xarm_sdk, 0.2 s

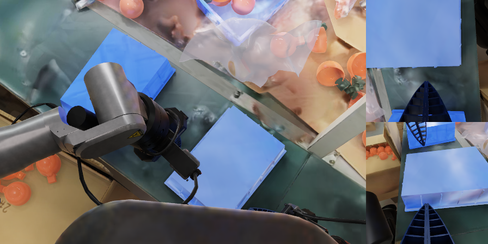R 198 -161 88, 47 67 -58, 78 -62 -8, 0. L 328 17 95, 3 -32 -95, -76 60 -23, 0. Camera 119 -17 932, 30 3 -95, 8 -100 0
right.set_servo_cartesian([198.5, -161.1, 87.9, -171.8, -54.4, 44.9])
right.set_gripper_position(0)
left.set_servo_cartesian([328.2, 17.1, 94.8, -166.6, -13.0, -131.4])
left.set_gripper_position(0)

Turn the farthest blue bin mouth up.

right.set_servo_cartesian([204.2, -157.0, 50.4, -171.2, -54.4, 44.4])
left.set_servo_cartesian([322.0, 12.2, 54.9, -167.3, -13.3, -131.0])
